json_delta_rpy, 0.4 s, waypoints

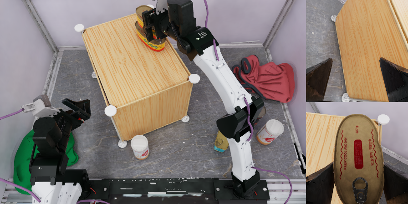R 494 21 388, 81 52 -28, 54 -84 0, 69. L 237 292 254, 98 4 -20, 15 -82 56, 84. Camera -156 1 961, 50 3 -86, 1 -100 -3

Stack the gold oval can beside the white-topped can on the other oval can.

{"right": {"position": {"x": 1.0, "y": 1.7, "z": -6.1}, "rotation": {"roll": -0.2, "pitch": 0.1, "yaw": 0.2}, "grip": 0.61}, "left": {"rotation": {"roll": 0.0, "pitch": -0.1, "yaw": 0.0}}}
